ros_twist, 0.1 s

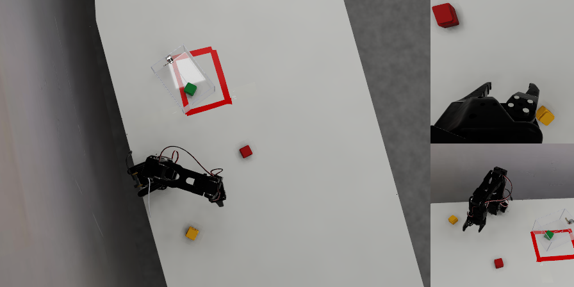R 128 -123 85, 9 -9 -99, -18 -98 7, 52. Camera 137 -77 1324, 3 7 -100, 92 -40 0

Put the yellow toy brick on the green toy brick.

twist: {linear: {x: -0.038, y: -0.015, z: -0.010}, angular: {x: 0.01, y: 0.03, z: -0.20}}
gripper: {position: 0.053}
